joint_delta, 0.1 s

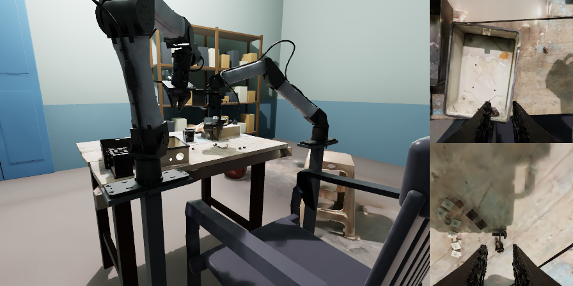R joints 55 141 124 -73 1 -77, 273 -8 38, 1 -1 -100, 74 67 0, 26. L joints -53 77 70 -69 -16 -47, 203 215 185, 36 -1 -93, -6 -100 -1, 22. Camera -519 575 245, 78 -58 -23, -59 -81 0

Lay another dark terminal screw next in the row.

R499498467532500514501 L500500500500500500499
